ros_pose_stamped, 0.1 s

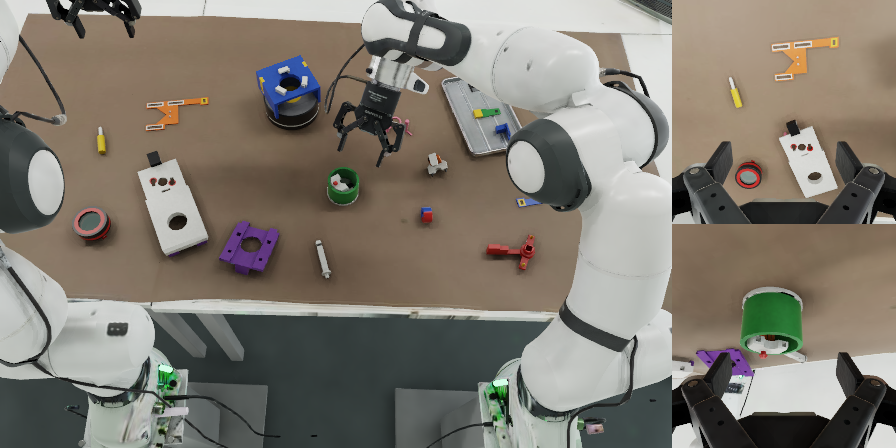R 446 -40 84, -63 28 -72, -41 -91 0, 87. L 554 443 306, -4 1 -100, 7 -100 -1, 88. Camera -181 9 1031, 44 0 -90, 3 -100 2
right_pose: {position: {x: 0.4460, y: -0.0400, z: 0.0836}, orientation: {x: -0.906, y: 0.195, z: 0.366, w: 0.078}}
right_gripper: {position: 0.0873}
left_pose: {position: {x: 0.5543, y: 0.4425, z: 0.3057}, orientation: {x: -0.999, y: -0.034, z: 0.019, w: 0.004}}
left_gripper: {position: 0.0878}

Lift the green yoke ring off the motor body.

right_pose: {position: {x: 0.4436, y: -0.0279, z: 0.0786}, orientation: {x: -0.900, y: 0.207, z: 0.375, w: 0.084}}
